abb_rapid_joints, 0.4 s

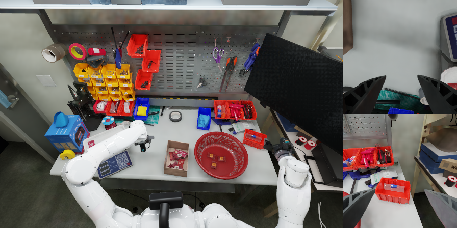R joints -143 -30 176 -104 74 59 4, 397 -638 260, 84 -28 -47, -32 -95 0, 77. L joints -49 -59 45 -97 -4 -27 -56, 514 148 147, 38 3 -93, -14 99 -3, 50. Camera -126 -18 1120, 67 -3 -74, -6 -100 -2
T_ROB_R: MoveAbsJ [-143.3,-29.6,176.5,-104.0,74.0,59.4,3.7], vmax, fine, tool0;
T_ROB_R: g_MoveTo 77.2;
T_ROB_L: MoveAbsJ [-48.9,-59.4,44.8,-97.3,-4.3,-27.0,-55.8], vmax, fine, tool0;
T_ROB_L: g_MoveTo 49.9;

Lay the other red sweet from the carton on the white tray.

T_ROB_L: MoveAbsJ [-44.4,-71.4,35.8,-92.6,-13.2,-33.7,-58.0], vmax, fine, tool0;
T_ROB_L: g_MoveTo 50.1;
